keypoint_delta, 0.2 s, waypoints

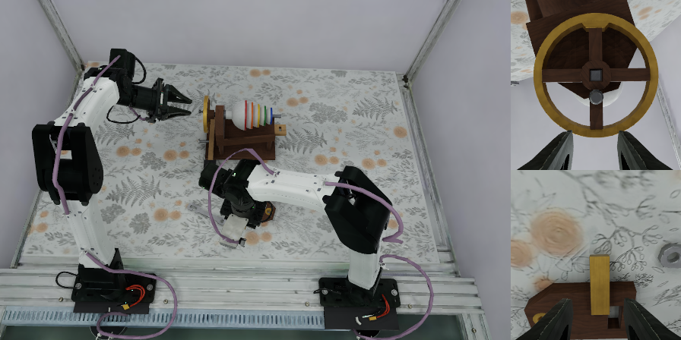R -2 899 362, 2 100 9, -95 0 30, 34. L -157 760 619, 89 44 13, 1 -29 96, 30. Camera 956, 3 87 49, 100 -3 0

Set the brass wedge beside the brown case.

R500521500504499504495498507 L500500500500498504500501496
